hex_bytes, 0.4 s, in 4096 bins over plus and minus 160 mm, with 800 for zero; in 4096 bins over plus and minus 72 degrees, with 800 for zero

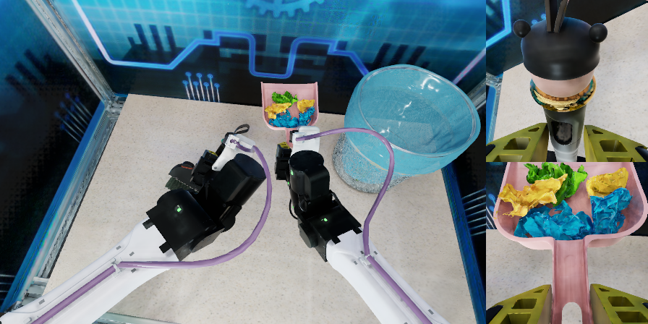R 111 548 318, -3 40 92, 100 5 1, 24. L -59 507 262, -8 56 83, 86 46 -22, 23. Camera 763, -1 89 45, 100 1 0

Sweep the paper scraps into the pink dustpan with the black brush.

A648C87F17DC7FC807FFF75B86C7FB7D27E78CAFFF
